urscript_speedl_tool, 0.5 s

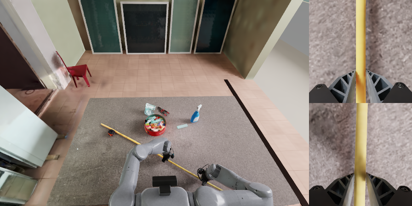R 409 1298 355, -17 98 10, 49 0 87, 15. L 133 1303 519, 20 97 -11, -50 0 -87, 14. Camera 1326, 1 72 69, 100 -1 0

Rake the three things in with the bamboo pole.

speedl(in_tool([-0.025, 0.024, -0.005, 0.04, 0.00, -0.16]), a=5) # right
rq_move(255) # right
speedl(in_tool([0.026, 0.033, 0.006, 0.04, -0.01, -0.16]), a=5) # left
rq_move(255) # left
